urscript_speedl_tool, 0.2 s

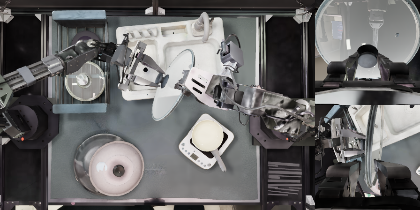R 67 622 55, -49 84 22, 76 54 -35, 22. L 10 702 89, 92 6 -40, 40 7 92, 32. Camera 959, 1 100 2, 100 -1 0

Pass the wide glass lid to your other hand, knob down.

speedl(in_tool([0.002, -0.003, 0.000, 0.00, 0.00, 0.00]), a=5) # right
rq_move(255) # right
speedl(in_tool([0.000, -0.002, -0.001, 0.00, 0.00, 0.00]), a=5) # left
rq_move(255) # left
